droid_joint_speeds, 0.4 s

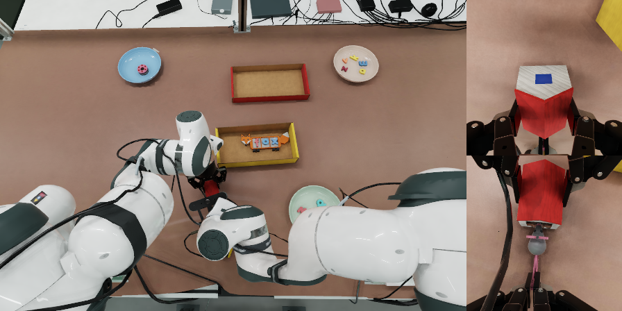R joints 100 36 -14 -112 -16 150 84, 69 102 24, 28 7 -96, 31 -95 2, 6. L joints 56 -38 -115 -137 -70 118 -21, 172 127 35, -37 -8 -93, 24 -97 -1, 52. Camera -12 26 938, 33 2 -94, -1 -100 -2

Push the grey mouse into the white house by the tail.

[-0.02, 0.00, 0.00, 0.00, 0.01, 0.01, -0.03, 1.00, 0.01, 0.00, -0.01, 0.00, 0.00, 0.00, 0.00, 0.87]
